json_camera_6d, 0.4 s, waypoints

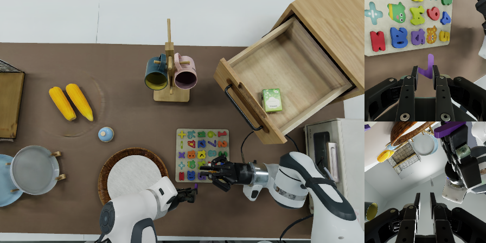R 75 172 689, -99 -10 -12, -1 78 -62, 19. L 35 262 739, 64 8 77, 77 -9 -63, 25. Camera 859, 0 -15 -99
{"right": {"position": [0.075, 0.172, 0.689], "rotation": [-0.156, 0.612, 0.776, -0.008, 0.784, -0.620], "gripper": 0.019}, "left": {"position": [0.035, 0.262, 0.739], "rotation": [-0.014, -0.993, 0.120, 0.771, -0.087, -0.630], "gripper": 0.025}}

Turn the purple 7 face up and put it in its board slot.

{"right": {"position": [0.075, 0.172, 0.690], "rotation": [-0.155, 0.612, 0.776, -0.007, 0.784, -0.620], "gripper": 0.018}, "left": {"position": [0.027, 0.239, 0.717], "rotation": [-0.365, -0.647, 0.670, 0.442, -0.753, -0.487], "gripper": 0.000}}
